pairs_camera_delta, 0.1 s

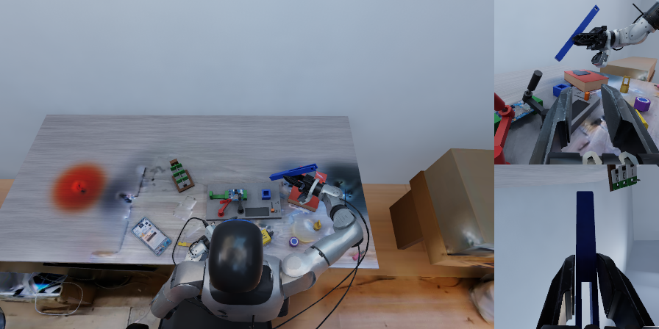R 145 38 992, -84 -41 35, -54 57 -62, 18. L -34 203 968, 79 -60 10, 57 68 -45, 26. Camera 1049, -2 -50 -87

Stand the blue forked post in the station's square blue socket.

R: position x=-22 y=+8 z=+1 rotation rx=+1.9 ry=+6.4 rz=-20.0 grip=-18 | L: position x=+0 y=+0 z=+0 grip=+1
